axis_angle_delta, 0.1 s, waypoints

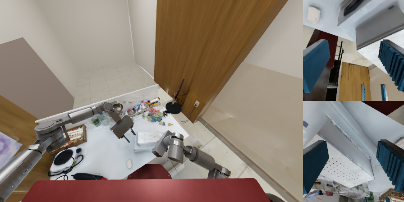R 269 -51 197, 18 24 -95, -80 59 -1, 56. L 332 142 194, -29 -41 -87, 82 -58 0, 57. Base. Camera 59 -2 854, 72 -2 -70, -1 -100 1

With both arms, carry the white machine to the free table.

right position: 0.0 0.0 -0.1; rotation: 0.61 -0.66 0.44 0.8; gripper: 5.5
left position: 0.0 0.0 0.0; rotation: 0.31 0.28 0.91 0.4; gripper: 5.6
base: 1.5 0.2 -1.5
